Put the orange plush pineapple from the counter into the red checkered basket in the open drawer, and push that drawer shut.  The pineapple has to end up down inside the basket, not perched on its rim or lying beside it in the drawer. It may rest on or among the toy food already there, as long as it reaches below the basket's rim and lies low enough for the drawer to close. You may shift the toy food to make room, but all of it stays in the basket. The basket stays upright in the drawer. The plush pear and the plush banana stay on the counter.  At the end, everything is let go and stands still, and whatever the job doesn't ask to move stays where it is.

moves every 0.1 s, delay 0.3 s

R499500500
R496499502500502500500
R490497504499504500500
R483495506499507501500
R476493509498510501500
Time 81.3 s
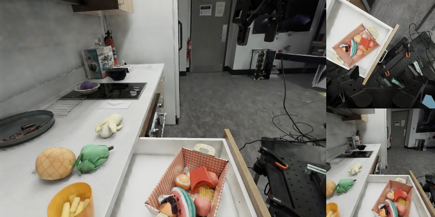C527 R557513354499600504591499542085

R468491511498513502500
R460490514498516502500
R452490516497519502500
R444491517497521502500
R436492517496523502500
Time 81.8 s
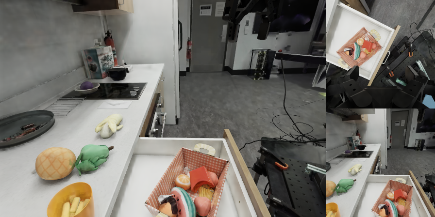C527 R551511356498600503594501534085

R429495517495526502500
R422498517495528501500
R416501516494529501500
R410506514494531501500
R405511511494532500500
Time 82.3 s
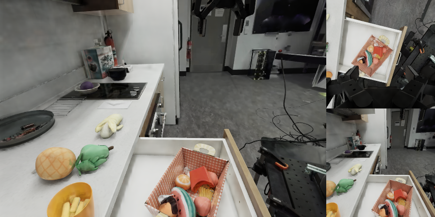C527 R534508361496600500599504512085

R401516508493533500500
R398522504493534499500
R396528499493535499500
R394534494493535498500
R394540489492535498500
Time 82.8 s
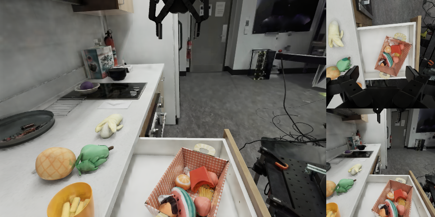C527 R508510366495600496598504479085

R395545484492535497500
R397550480492535496500
R400555475492534496500
R404559471492534495500
R409562467493533495500
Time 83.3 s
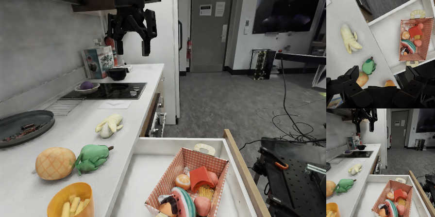C527 R476519365494599490584500446085

R414564463493531495500
R421565461493530494500
R427565459494528494500
R434564459494527494500
R442562459494525494500
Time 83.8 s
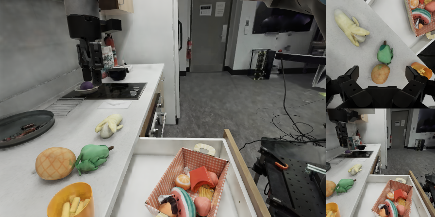C527 R448536357494599485560492420085

R449558461495522494500
R456554463495520495500
R463548467496517495500
R470541471497514496500
R477534476497511497500
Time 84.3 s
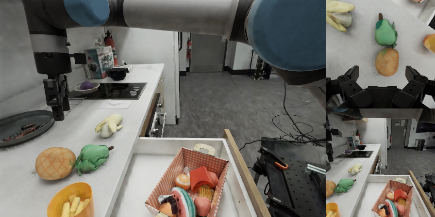C527 R428554346495598481535484408085

R484525482498508497500
R490517488499505498500
R494511493499503499500
R497508496
R499506497
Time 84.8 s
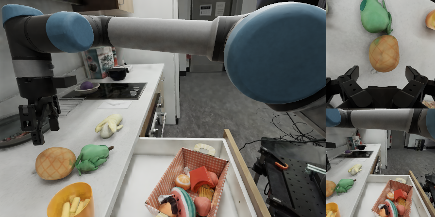C527 R420565338495597478521480404085

R500505498
R500504498
R501504499
R501503499
hold
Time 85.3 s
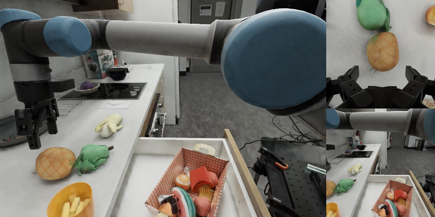C527 R418566337495597478519479404085

hold
hold
hold
hold
R500498500
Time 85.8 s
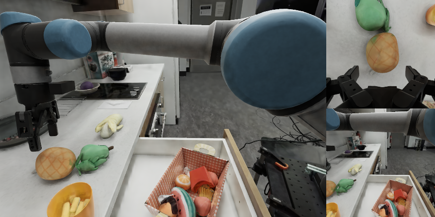C527 R419568336495597478519479404085

R500498500
R500498500
R500498500
R501503499501500498500
R503508498502500497500
R504513497503500496500
R505518497504500495500
R505521496504500494500
R506523496504500493500
R505525496503500494500
R504525496502500496500
